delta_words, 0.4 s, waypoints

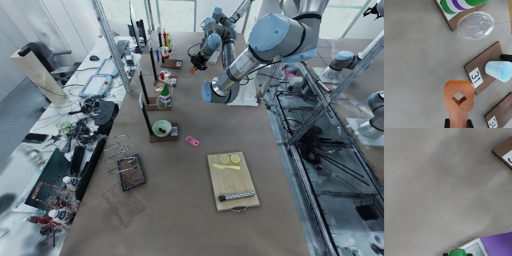R 174 828 1591, -20 94 -29, -71 6 70, 24. L 42 722 1090, -32 85 41, -73 -50 47, 22. Camera 996, 2 80 59, 100 -2 0

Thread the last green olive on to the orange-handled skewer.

R left 7 up 1 near 26 tipnear 1 ccw 1 tipright 1 close 24 L right 0 tipaway 0 close 21
